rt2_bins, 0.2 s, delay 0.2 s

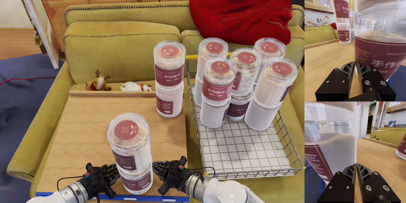R 399 36 155, 54 78 -32, 82 -57 0, 3. L 395 150 156, 65 -69 -32, -73 -68 0, 3. Camera 4 -1 966, 65 4 -76, 1 -100 -4

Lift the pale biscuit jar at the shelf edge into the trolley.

0 112 124 166 144 118 142 80 112 130 166 114 116 114 82
